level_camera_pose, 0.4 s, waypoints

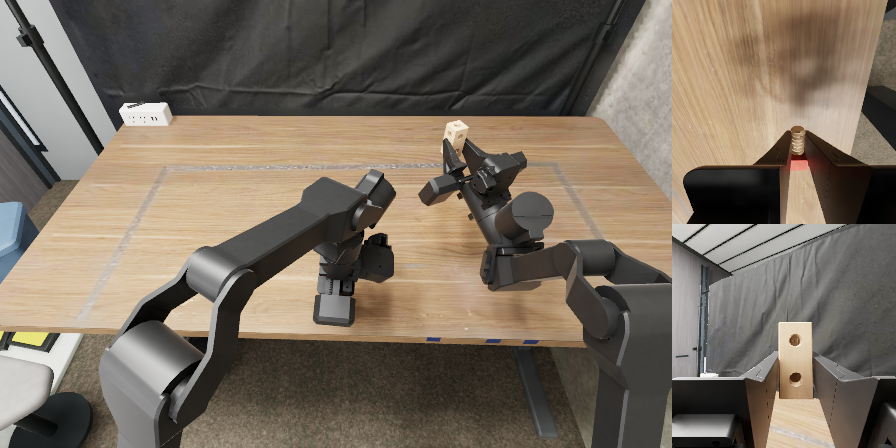R 198 388 542, -35 -40 84, 92 1 39, 22. L -14 552 366, -8 97 23, -8 22 -97, 9. Camera 620, -2 74 67, 100 2 0
R550597385465460584592501539022 L497638342492597523492522403009

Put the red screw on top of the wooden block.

R539600385458460582589501546000 L494626350515589542530537412000
